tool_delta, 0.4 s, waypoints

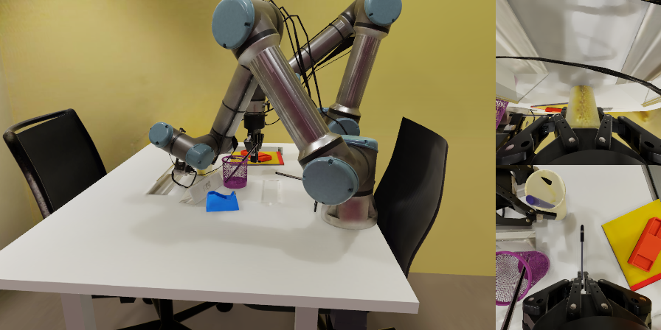R 23 382 1308, 0 100 0, 41 0 91, 8. L -160 392 1318, 31 50 81, -93 0 36, 67. Camera 443, 0 30 96, 100 0 0

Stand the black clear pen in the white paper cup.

R543481384510451501492 L500500500500500500460
